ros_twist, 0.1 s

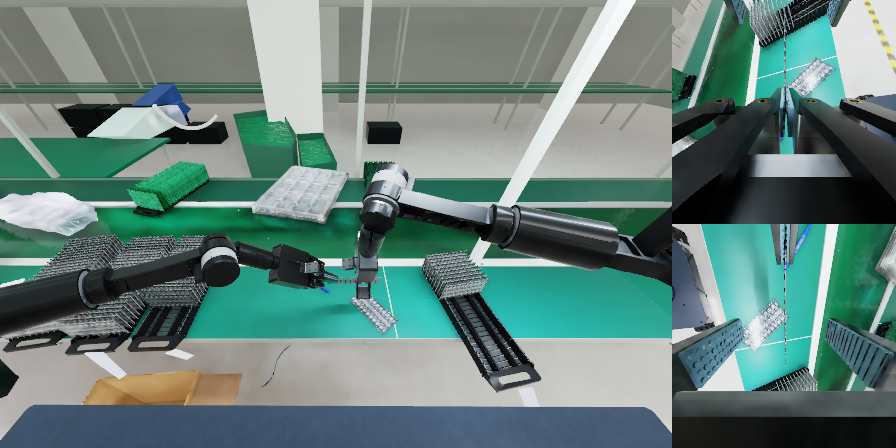R 530 -66 204, 38 0 -93, 93 0 38, 84. L 540 15 180, 29 -67 -69, -92 -1 -38, 2. Base. Camera 107 1 750, 77 0 -63, 0 -100 0

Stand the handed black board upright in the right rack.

right_twist: {linear: {x: 0.002, y: 0.004, z: -0.057}, angular: {x: 0.00, y: 0.00, z: 0.00}}
right_gripper: {position: 0.084}
left_twist: {linear: {x: 0.000, y: 0.000, z: 0.000}, angular: {x: 0.00, y: 0.00, z: 0.00}}
left_gripper: {position: 0.000}
cmd_vel: {linear: {x: 0.000, y: 0.000}, angular: {z: 0.00}}
